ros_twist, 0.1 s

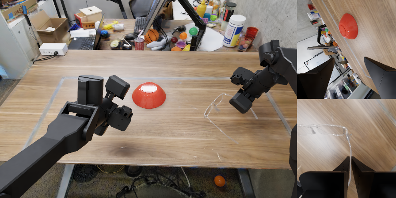R 500 -300 129, 29 13 -95, 71 -70 12, 2. L 435 154 189, 83 -19 -53, -39 49 -78, 61. Camera 21 38 641, 68 1 -73, 1 -100 0

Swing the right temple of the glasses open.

right_twist: {linear: {x: 0.008, y: -0.120, z: -0.062}, angular: {x: 0.21, y: 0.19, z: -1.18}}
right_gripper: {position: 0.000}
left_twist: {linear: {x: -0.005, y: 0.007, z: 0.004}, angular: {x: 0.00, y: 0.00, z: 0.00}}
left_gripper: {position: 0.062}
